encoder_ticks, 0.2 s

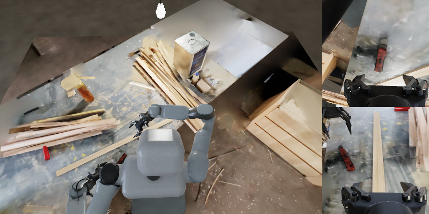R joints 27 67 -78 93 58 -17 -41, 341 191 113, -29 65 -71, 91 42 1, 89. L joints 154 -73 -81 -128 146 3 -51, 101 333 86, 58 -45 -68, 48 86 -16, 89. Camera -85 -38 1325, 47 -1 -88, -3 -100 -1
2351,2815,1160,3111,2709,1860,1583,89,3803,1219,1126,595,3714,2086,1464,89

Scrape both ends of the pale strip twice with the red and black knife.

2320,2837,1142,3078,2693,1881,1585,89,3811,1224,1127,584,3771,2117,1465,89
